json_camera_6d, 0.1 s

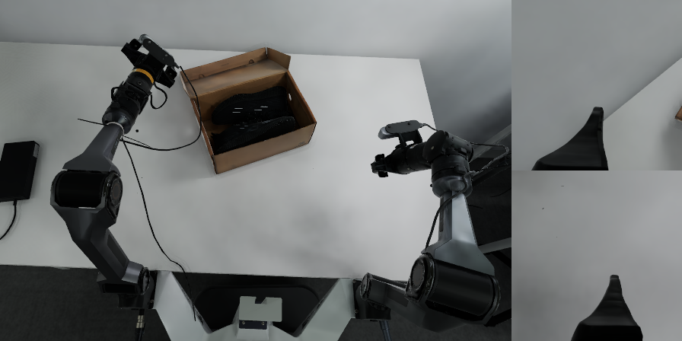R 338 -13 793, -9 12 99, 98 -17 11, 60. L -271 -319 843, 4 -72 69, 70 51 49, 81. Camera 882, 2 -41 -91
{"right": {"position": [0.338, -0.013, 0.793], "rotation": [-0.176, -0.979, 0.098, 0.980, -0.166, 0.106], "gripper": 0.060}, "left": {"position": [-0.271, -0.319, 0.843], "rotation": [0.713, -0.468, -0.522, 0.700, 0.515, 0.494], "gripper": 0.081}}

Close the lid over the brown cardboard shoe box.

{"right": {"position": [0.338, -0.013, 0.793], "rotation": [-0.177, -0.979, 0.097, 0.980, -0.167, 0.105], "gripper": 0.061}, "left": {"position": [-0.275, -0.325, 0.854], "rotation": [0.812, -0.283, -0.510, 0.569, 0.580, 0.584], "gripper": 0.087}}
